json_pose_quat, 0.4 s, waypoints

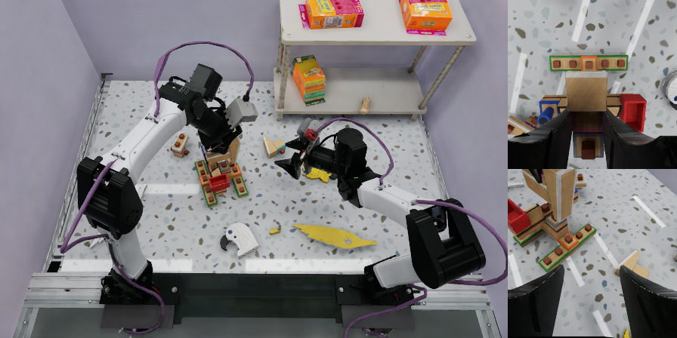R 330 -69 167, 47 86 -18, 88 -47 6, 59. L 342 95 179, 15 -49 -86, -94 -33 2, 31. Camera -170 15 961, 49 0 -87, 0 -100 1
{"right": {"position": [0.330, -0.069, 0.167], "rotation": [0.309, -0.650, -0.411, -0.559], "gripper": 0.059}, "left": {"position": [0.342, 0.095, 0.179], "rotation": [0.161, 0.787, -0.557, 0.210], "gripper": 0.031}}

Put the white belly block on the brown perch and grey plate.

{"right": {"position": [0.331, -0.072, 0.139], "rotation": [0.307, -0.683, -0.399, -0.530], "gripper": 0.060}, "left": {"position": [0.343, 0.097, 0.173], "rotation": [0.146, 0.789, -0.560, 0.207], "gripper": 0.000}}
